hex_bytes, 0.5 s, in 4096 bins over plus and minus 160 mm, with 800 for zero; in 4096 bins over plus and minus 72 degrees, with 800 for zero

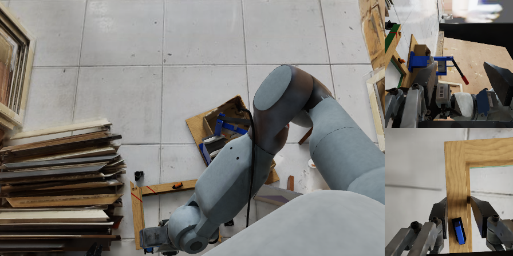R -89 1129 101, -28 96 1, -15 -5 99, 30. L -230 967 70, 37 0 93, 0 -100 0, 60. Camera 1190, 0 93 37, 100 0 0

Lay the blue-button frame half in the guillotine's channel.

830ABA5907C881C77CFFF7CC744984800800800682
